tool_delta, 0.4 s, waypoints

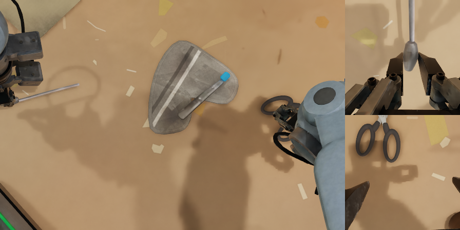R 243 832 189, 12 99 12, 67 0 -74, 101. L -343 908 299, -16 99 -5, 26 0 -97, 18. Camera 960, 0 96 28, 100 0 0

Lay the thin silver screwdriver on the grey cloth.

R500500500499500501501 L499499497500501499482
